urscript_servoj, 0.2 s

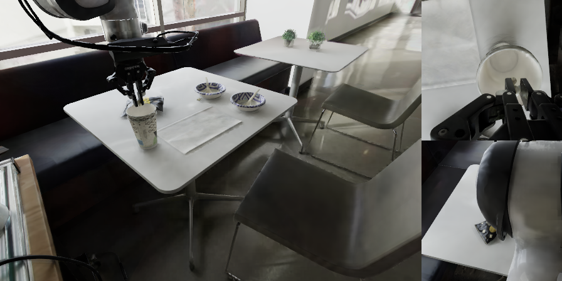R joints 10 -5 0 -148 1 144 -78, 435 75 158, 1 0 -100, -100 6 -1, 14. Camera 222 -534 442, 51 64 -57, 78 -63 -1
servoj([0.1740, -0.0839, -0.0015, -2.5872, 0.0168, 2.5071, -1.3588])
rq_move(214)

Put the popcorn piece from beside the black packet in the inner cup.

servoj([0.1738, 0.0142, -0.0027, -2.5764, 0.0265, 2.5823, -1.3730])
rq_move(255)
